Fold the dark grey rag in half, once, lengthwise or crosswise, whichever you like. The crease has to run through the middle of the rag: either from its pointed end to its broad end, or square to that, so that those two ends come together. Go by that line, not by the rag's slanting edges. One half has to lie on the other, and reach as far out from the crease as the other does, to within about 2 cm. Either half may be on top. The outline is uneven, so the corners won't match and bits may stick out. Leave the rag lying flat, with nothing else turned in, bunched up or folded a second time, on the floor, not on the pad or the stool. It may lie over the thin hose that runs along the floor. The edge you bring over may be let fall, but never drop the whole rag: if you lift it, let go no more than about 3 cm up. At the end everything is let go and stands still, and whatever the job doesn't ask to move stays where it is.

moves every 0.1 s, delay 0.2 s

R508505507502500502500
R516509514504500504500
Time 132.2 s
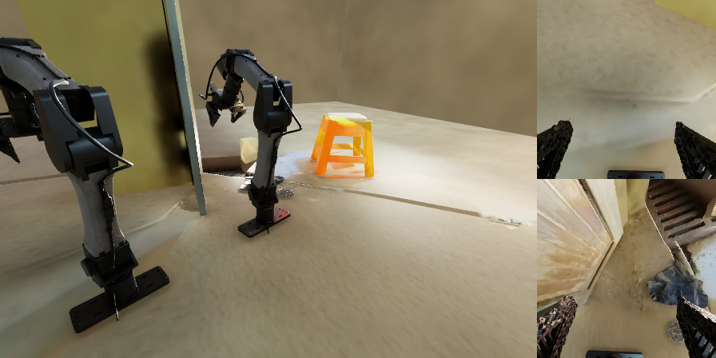C523 R457549495463586534570502571094 L359549401468590530571502570094

R528518522506500506495
R534517526510498508495
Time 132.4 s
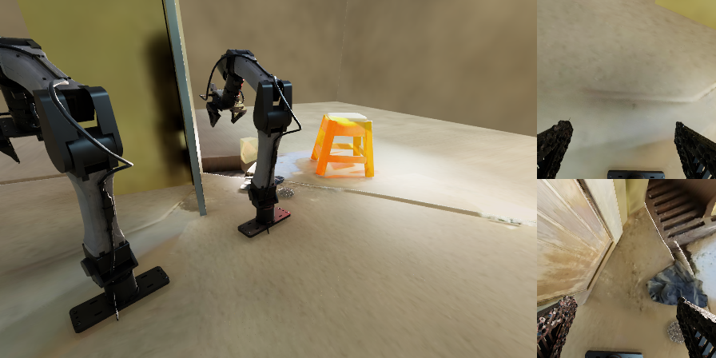C523 R458551496463587534571502570094 L359549401468590530571502570094

R535518527512496509492
R534519528513493509492
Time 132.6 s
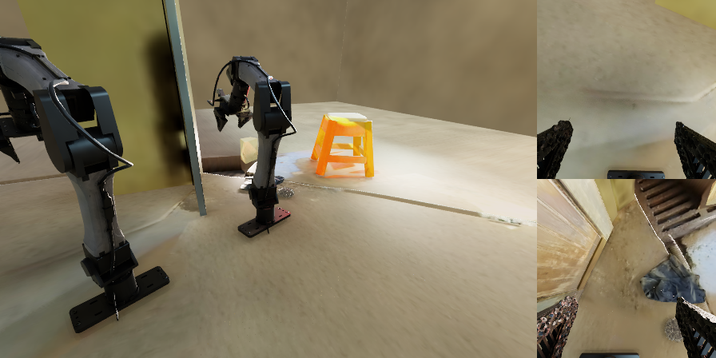C523 R465556499465587536574503567091 L359549401468590530571502570094

R532521528514492508492
R531523529514492508493
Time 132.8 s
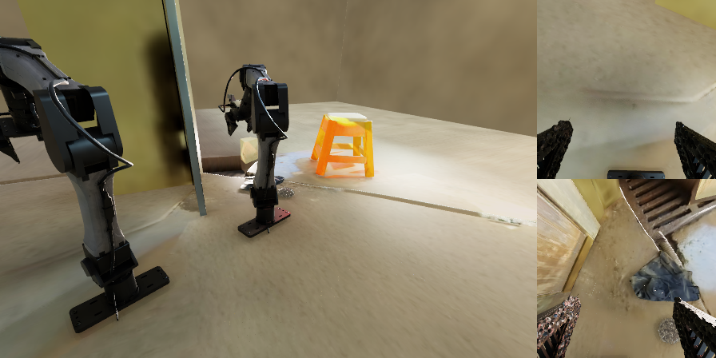C523 R473562504464585539576503564086 L359549401468590530571502570094

R530523529514492507492
R530524530514492507494
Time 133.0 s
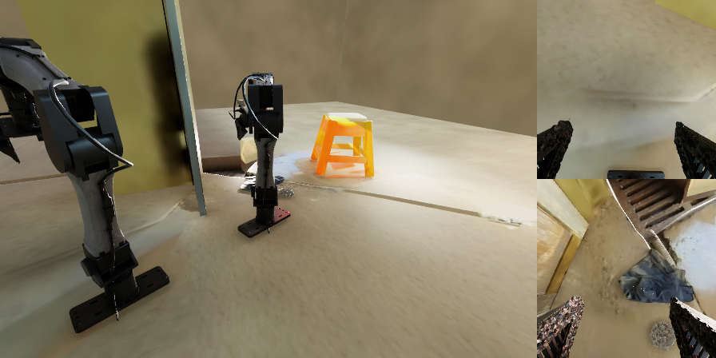C523 R481568508462583541577504564080 L359549401468590530571502570094

R531529531513492507492
R531534531511493508494
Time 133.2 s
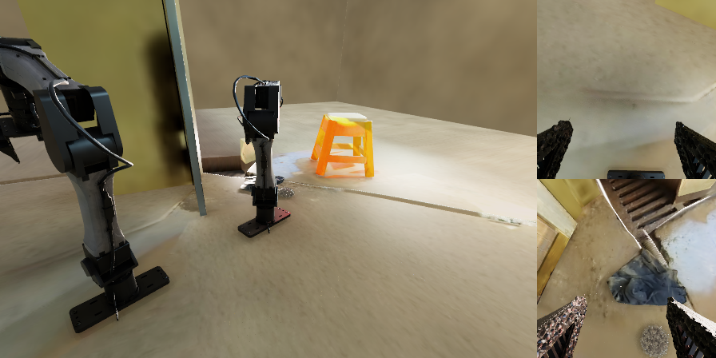C523 R488572511460580545577503564075 L359549401468590530571502570094

R531534530512494508492
R530533530513494507495
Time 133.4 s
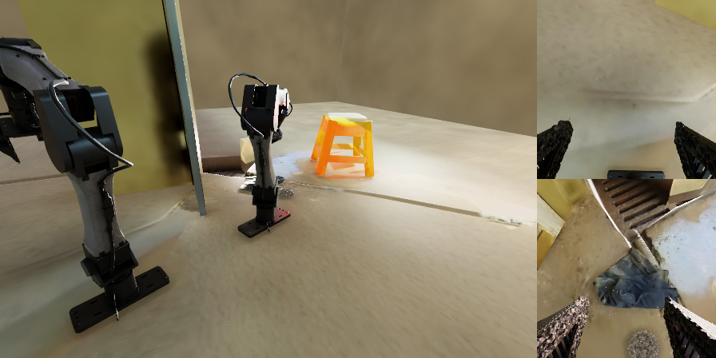C523 R494579516458578547577503564070 L359549401468590530571502570094

R530533529513495507493
R531533529513495507495
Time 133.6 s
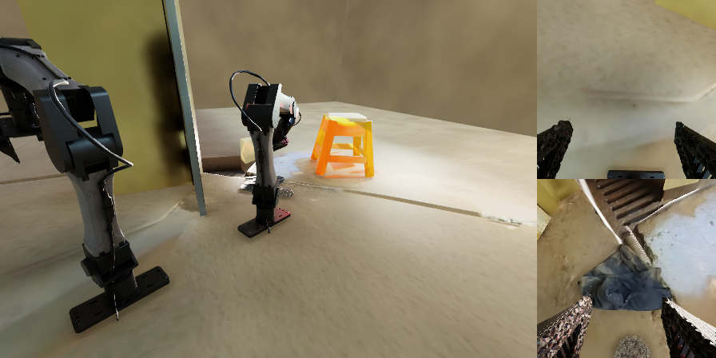C523 R502588521456575549577504564064 L359549401468590530571502570094

R531535528513496507492
R530536527513497507494
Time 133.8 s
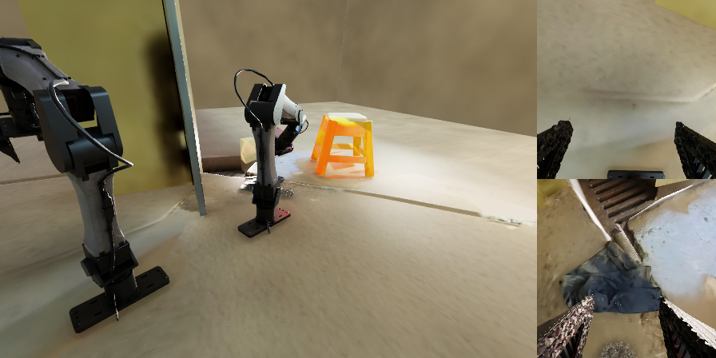C523 R507593524454573551577504564061 L359549401468590530571502570094

R525530524512497506494
R520524521511497506500
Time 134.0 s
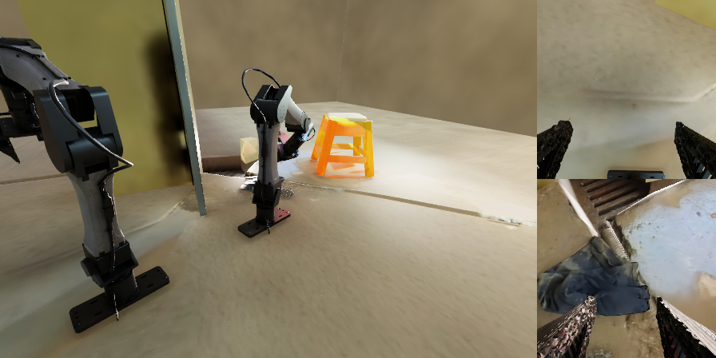C523 R513600528453570553577504563056 L359549401468590530571502570094

R509511512508497505500
R501501505504497505500
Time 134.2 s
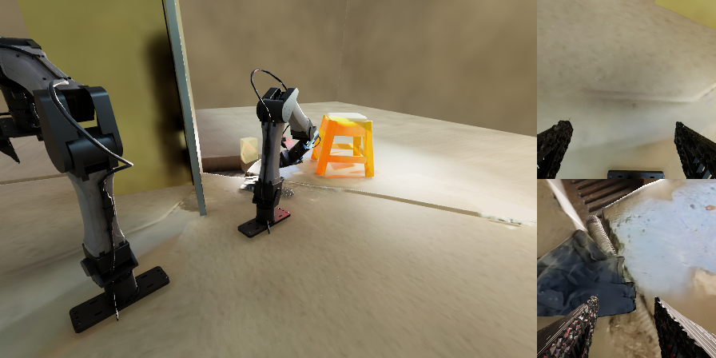C523 R519608531452567556578503563052 L359549401468590530571502570094

R497493502503497504500
R496493501503498504500
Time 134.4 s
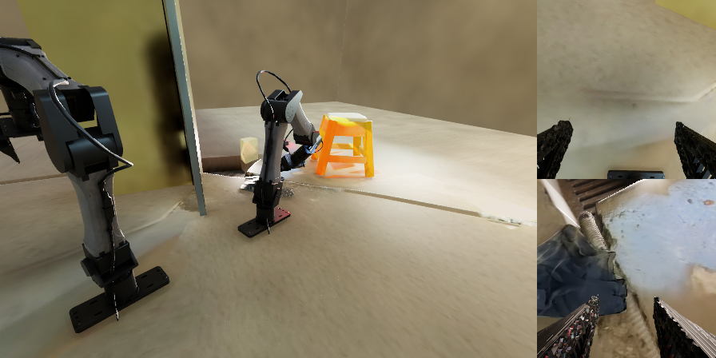C523 R520610532451566556577503563052 L359549401468590530571502570094

R496493501502498505500
R496493501502498505500
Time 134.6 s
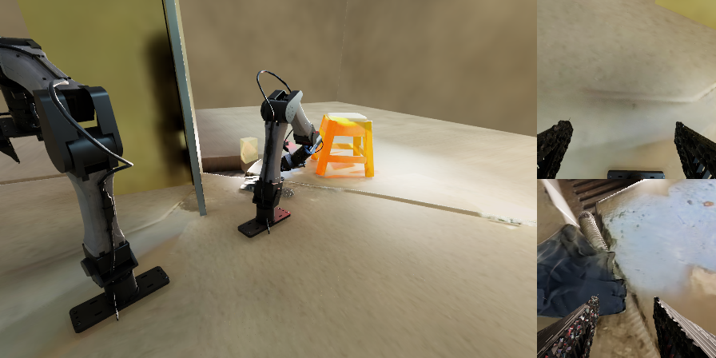C523 R520610532451566556577503564052 L359549401468590530571502570094

R496493501502498505500
R496493501502498505500
R496493501502498505500
R496493501502498505500
R497494501502499504500
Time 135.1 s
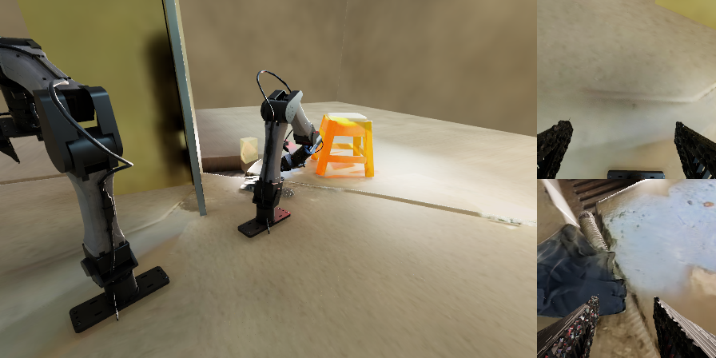C523 R520610532451566557577502564052 L359549401468590530571502570094

R498496500501499503500
R498499499
